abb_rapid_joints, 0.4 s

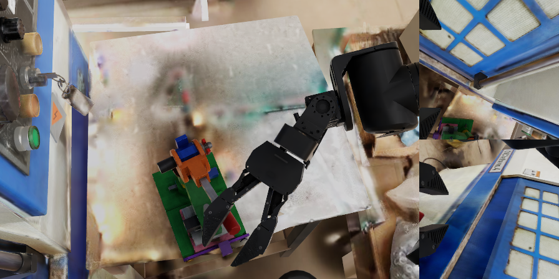R joints 2 -97 22 -137 -60 -10 46, 247 -72 258, -15 92 -37, 99 16 0, 46. L joints 136 39 -172 -118 -164 69 48, 265 234 528, 54 -9 -84, -16 -99 0, 108. Camera 169 35 1039, 26 -26 -93, -71 -71 0
T_ROB_R: MoveAbsJ [2.0,-96.9,21.9,-136.8,-59.7,-9.7,45.7], vmax, fine, tool0;
T_ROB_R: g_MoveTo 45.6;
T_ROB_L: MoveAbsJ [136.2,38.7,-171.7,-118.4,-163.9,69.0,48.0], vmax, fine, tool0;
T_ROB_L: g_MoveTo 107.7;

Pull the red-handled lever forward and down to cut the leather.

T_ROB_R: MoveAbsJ [2.2,-96.5,21.9,-136.7,-59.5,-9.0,45.7], vmax, fine, tool0;
T_ROB_R: g_MoveTo 44.4;
T_ROB_L: g_MoveTo 107.8;
